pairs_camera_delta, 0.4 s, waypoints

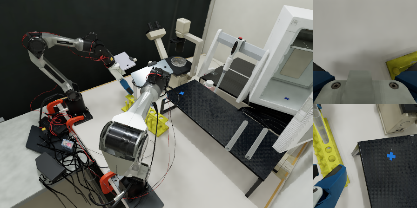R 6 -19 883, -5 19 98, 90 -43 12, 41. L -167 -101 1129, 44 53 72, 46 56 -69, 142. Camera 761, 7 -74 -67

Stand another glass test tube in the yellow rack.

R: position x=+79 y=+44 z=-54 rotation rx=-7.1 ry=-1.7 rz=-31.7 grip=+1 | L: position x=-8 y=+6 z=+3 rotation rx=-0.1 ry=-1.0 rz=+1.8
